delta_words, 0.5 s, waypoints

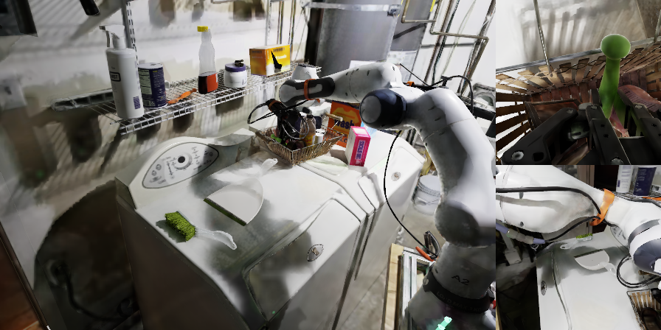R 178 573 1242, -17 98 12, -40 -18 90, 17. Camera 673, 2 50 87, 100 -4 0

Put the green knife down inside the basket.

R up 2 near 1 tipaway 0 close 17
